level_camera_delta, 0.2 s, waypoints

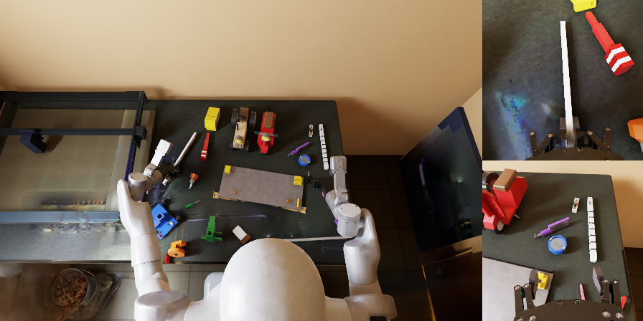R 281 1043 431, -10 57 81, 99 0 12, 71. L -271 1172 520, 32 71 63, 90 -1 -44, 8. Camera 1191, 0 91 42, 100 0 0

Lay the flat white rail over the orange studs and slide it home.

L498469501502500501492
